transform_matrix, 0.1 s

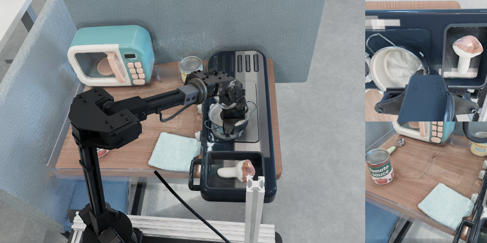R 260 -234 101, 3 -2 -100, -100 2 -3, 8. Camera -205 -248 744, 59 15 -79, 8 -99 -13
matrix: -0.019 -0.999 0.034 0.260 -1.000 0.018 -0.018 -0.234 0.017 -0.035 -0.999 0.101; gripper: 0.008

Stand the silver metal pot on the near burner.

matrix: -0.021 -1.000 0.015 0.257 -1.000 0.021 -0.005 -0.233 0.005 -0.015 -1.000 0.094; gripper: 0.027
